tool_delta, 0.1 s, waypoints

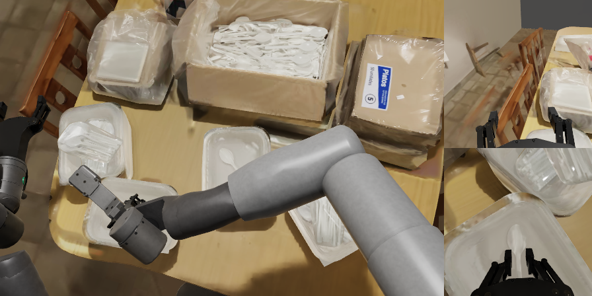R -292 858 156, -40 86 32, 62 0 78, 20. L -453 680 333, -14 26 96, 99 0 14, 72. Camera 916, -8 94 32, 100 9 0

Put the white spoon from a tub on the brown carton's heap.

R500500500500500500480 L500500500500500500500
